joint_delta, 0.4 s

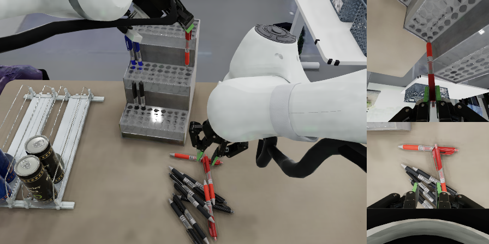R joints 35 1 0 -130 18 137 31, 425 -65 102, -3 25 -97, -14 -96 -25, 29. L joints -7 20 -27 -89 -6 141 -151, 669 -15 295, 34 -48 -81, 81 59 -1, 11. Camera 8 5 719, 65 -2 -76, 0 -100 2

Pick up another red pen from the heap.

R520575510547307463524499 L494509504514506495497489
